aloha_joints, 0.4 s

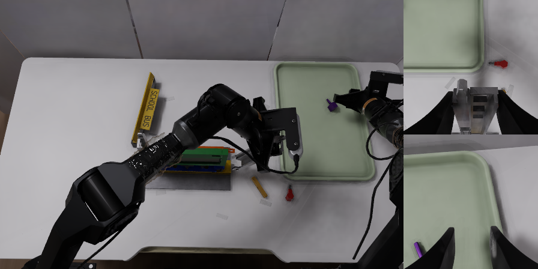R joints -17 124 -72 -63 -8 54, 514 -444 62, 70 -10 -71, -11 -99 3, 29. L joints -49 129 -124 -22 64 45, 301 -164 206, -1 -55 -84, -100 -1 1, 36. Camera 32 2 929, 37 0 -93, 2 -100 1
[-0.864, 2.260, -2.156, -0.391, 1.119, 0.790, 0.36, -0.305, 2.163, -1.252, -1.094, -0.135, 0.936, 0.29]

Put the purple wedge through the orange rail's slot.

[-0.864, 2.260, -2.156, -0.391, 1.119, 0.790, 0.00, -0.453, 2.141, -1.152, -1.351, -0.508, 0.796, 0.30]
